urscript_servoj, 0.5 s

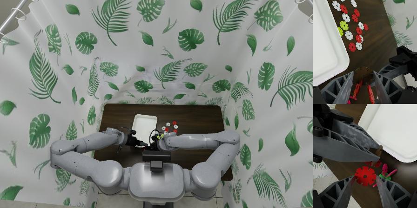R joints -24 -48 -15 -120 127 17 -31, 239 80 119, 0 62 -78, 40 -72 -57, 31. L joints 14 -20 31 -108 -103 24 -24, 274 93 116, 0 -81 -59, -38 -55 74, 31. Camera -122 -12 1320, 52 3 -85, 3 -100 -1
servoj([-0.4197, -0.8454, -0.2625, -2.0947, 2.2101, 0.2988, -0.5429]) # right
rq_move(155) # right
servoj([0.2513, -0.3512, 0.5336, -1.8796, -1.7959, 0.4266, -0.4159]) # left
rq_move(155) # left

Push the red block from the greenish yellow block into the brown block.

servoj([-0.4184, -0.8445, -0.2567, -2.0813, 2.2171, 0.3066, -0.5357]) # right
rq_move(176) # right
rq_move(176) # left
